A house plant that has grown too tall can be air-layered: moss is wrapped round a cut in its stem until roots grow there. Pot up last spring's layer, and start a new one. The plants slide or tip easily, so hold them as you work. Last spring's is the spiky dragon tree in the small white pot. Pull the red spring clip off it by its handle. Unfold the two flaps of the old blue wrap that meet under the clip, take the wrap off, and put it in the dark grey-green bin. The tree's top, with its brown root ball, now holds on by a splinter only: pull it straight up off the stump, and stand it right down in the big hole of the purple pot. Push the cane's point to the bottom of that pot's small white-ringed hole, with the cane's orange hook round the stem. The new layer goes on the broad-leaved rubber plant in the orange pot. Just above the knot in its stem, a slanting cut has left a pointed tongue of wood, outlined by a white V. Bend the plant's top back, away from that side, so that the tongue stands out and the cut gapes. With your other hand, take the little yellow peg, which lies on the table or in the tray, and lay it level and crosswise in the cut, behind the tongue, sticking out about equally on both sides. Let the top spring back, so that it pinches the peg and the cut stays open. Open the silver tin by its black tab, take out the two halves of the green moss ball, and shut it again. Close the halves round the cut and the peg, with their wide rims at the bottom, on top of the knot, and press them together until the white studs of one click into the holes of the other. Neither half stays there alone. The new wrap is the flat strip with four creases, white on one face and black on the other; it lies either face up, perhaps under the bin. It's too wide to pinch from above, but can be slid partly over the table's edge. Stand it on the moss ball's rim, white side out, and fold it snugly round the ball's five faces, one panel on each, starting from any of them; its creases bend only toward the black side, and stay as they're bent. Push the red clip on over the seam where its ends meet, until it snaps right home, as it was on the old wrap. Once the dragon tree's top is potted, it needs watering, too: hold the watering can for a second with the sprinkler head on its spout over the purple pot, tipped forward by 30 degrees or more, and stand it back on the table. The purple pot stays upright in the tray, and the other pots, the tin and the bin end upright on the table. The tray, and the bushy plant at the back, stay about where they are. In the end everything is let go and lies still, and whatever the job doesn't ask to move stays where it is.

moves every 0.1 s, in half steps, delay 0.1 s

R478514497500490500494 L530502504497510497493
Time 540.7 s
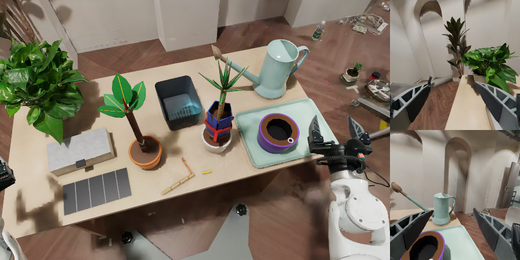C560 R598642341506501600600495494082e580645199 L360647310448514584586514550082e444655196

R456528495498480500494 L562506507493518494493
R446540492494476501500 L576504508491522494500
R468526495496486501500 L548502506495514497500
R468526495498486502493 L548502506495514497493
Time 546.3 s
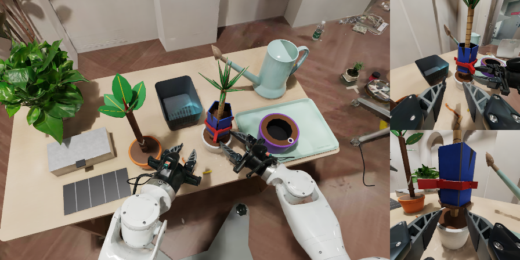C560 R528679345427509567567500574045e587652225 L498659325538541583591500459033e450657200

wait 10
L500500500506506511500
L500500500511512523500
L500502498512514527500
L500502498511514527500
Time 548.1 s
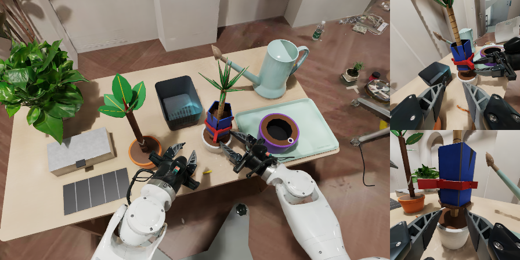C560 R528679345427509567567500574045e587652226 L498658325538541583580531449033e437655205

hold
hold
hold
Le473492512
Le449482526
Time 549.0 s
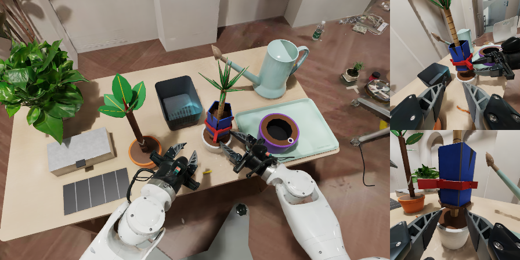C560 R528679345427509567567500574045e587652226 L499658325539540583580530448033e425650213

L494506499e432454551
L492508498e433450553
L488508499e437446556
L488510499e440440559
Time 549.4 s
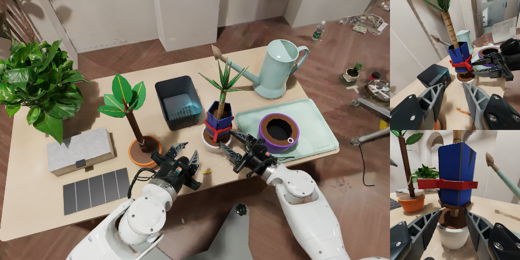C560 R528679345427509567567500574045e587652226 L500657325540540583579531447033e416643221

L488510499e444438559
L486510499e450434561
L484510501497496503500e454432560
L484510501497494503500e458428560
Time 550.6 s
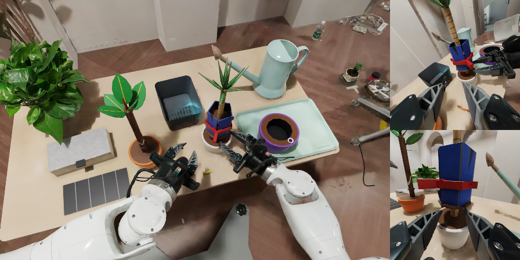C560 R528679345427509567567500574045e587652226 L499658325538541583580531448033e404626237

hold
hold
hold
hold
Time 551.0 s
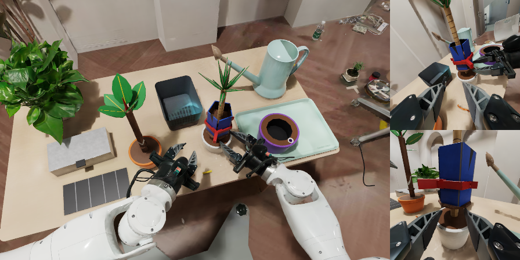C560 R528679345427509567567500574045e586652226 L498658325537541583580531448033e406627239

R489502512500500500494 L520502504496490491500
R478504524500502502494 L541504511492478482500
R471504531500502502493 L559502511491476476500
R471504531 L557500512491476476500
R470504532500500500495 L555502512489474477500
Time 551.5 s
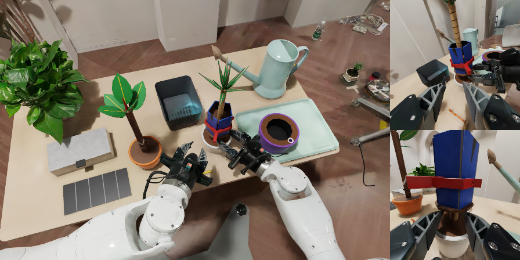C560 R524680350427509568568500573036e584654230 L507659327529542586591517462033e416637242

R472504533 L555502512489474477500
R483500521500500500464 L549506519492478480500
R494498509502500500465 L540510525493482484500
R500498500502500500479 L523508517496490491500
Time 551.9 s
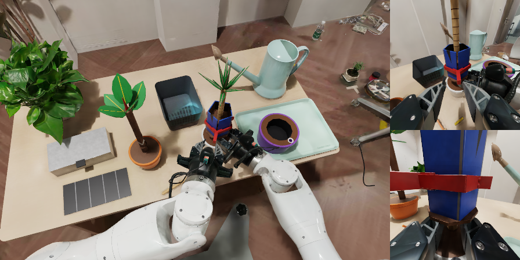C560 R520681354427509568568500573021e581655234 L516661331521544587597502476033e430645245

R500500500500500500479 L513508517
R500500500500500500479 L506510522
L505508524
L502500517
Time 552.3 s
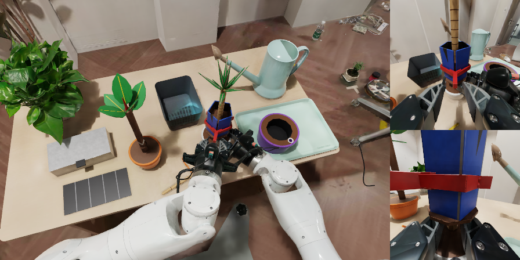C560 R520681354427509568568500573021e581655234 L518663334520544587597500477033e434646247

L503500513500500498494
L505502513500500498494
L505504515
L505502515
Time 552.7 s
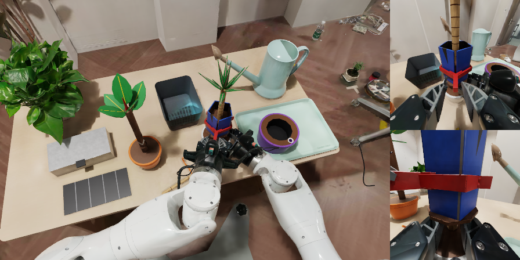C560 R520681354427509568568500573021e581655234 L518664336520544587597500478028e435646248

L505502515
L503500513
L503498507500500500473
L503496503500500500473
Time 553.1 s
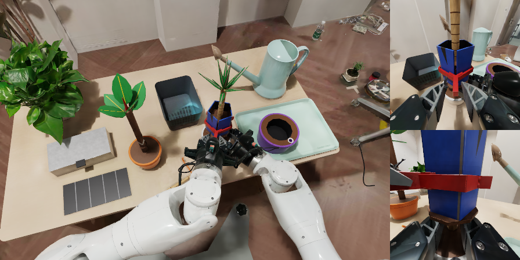C560 R520681354427509568568500573021e581655234 L519665338520544587597500478015e436646249

L503496503500500500486
L502496502502500498492
L500496502502500498492
L500498502500500500492
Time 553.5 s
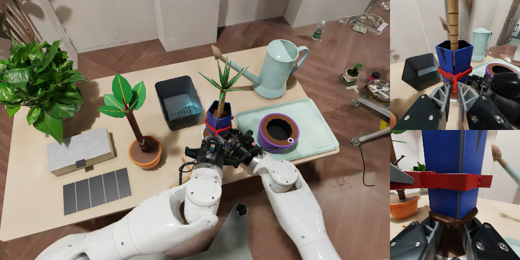C560 R520681354427509568568500573021e581655234 L519665338520544587597500477009e436646249

hold
hold
hold
hold
L497498487
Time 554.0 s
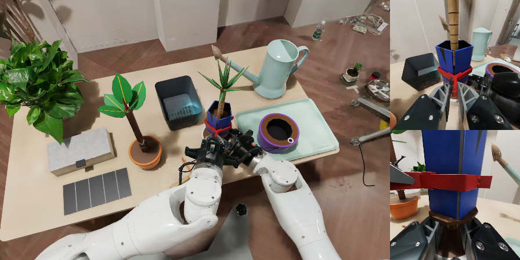C560 R520681354427509568568500573021e581655234 L519665338520545587597500477009e436646248

L494498472
L492502459
L494508454
L494512454
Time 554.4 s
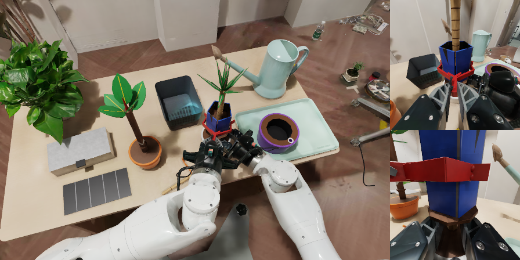C560 R520681353427508568568500573021e581655234 L517663333520543588598500478009e433646246

L494512454
L490514445498518500492
L478512440500532500492
R500500500500500500515 L455520445497528503492
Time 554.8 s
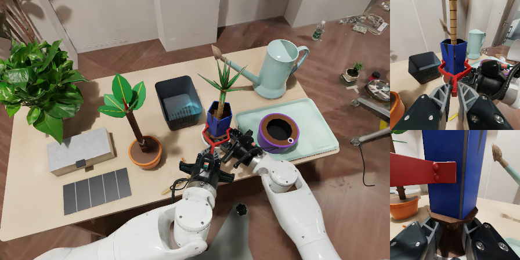C560 R520681354427509568568500573021e581655234 L514665324530543585595499468009e424644240

R500500500500500500515 L445520451498518502492
R500500500500500500513 L440524454500514502492
L466520468498508502492
L464520470496506501492
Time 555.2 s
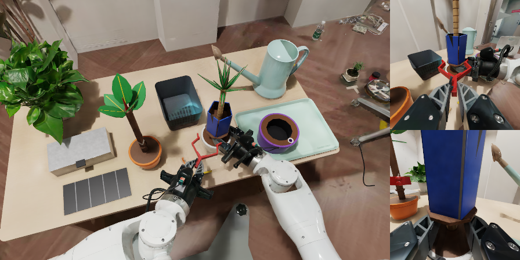C560 R520681354427509568568500573035e581655234 L504667317537543582591501459009e408634231

L452520465498508500492
L433530461498506502492
L459524471
R513494486 L459524471496504501492
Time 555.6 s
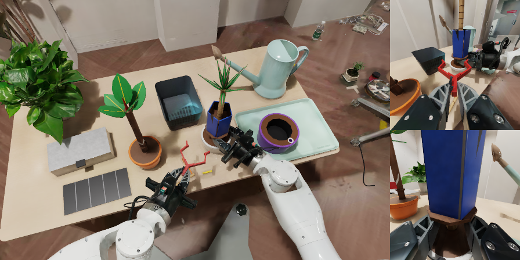C560 R520681354427509568568500573035e582655233 L494670312540543581590500456010e400625223

R528490473 L453524463498506502492
R538490465 L433532459497506503492
R525496477 L461522471496504501492
R531494482501502496505 L456528474
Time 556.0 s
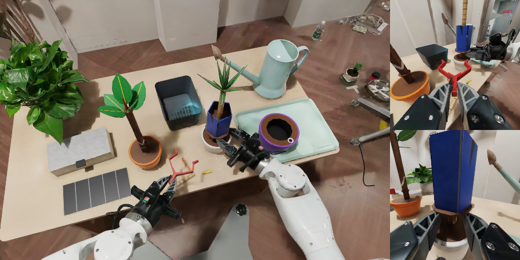C560 R526679349427509568568501573035e585653229 L485673307543543579588501452010e395617216

R541486482501504496505 L449532471
R552486479499504494500 L432544465
R534492485 L458530477
R541488501502506490500 L460536479496492501491
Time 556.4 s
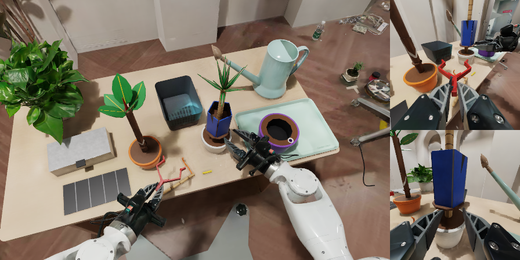C560 R533677346429511570570498571039e589651225 L475678302543543579588501452010e392610211

R557482512503510486500 L451542479498488500491
R572476518502512482500 L437558472496486501491
R545486510501508488500 L459540481496492501491
R540486521503508486500 L465542484496490501491
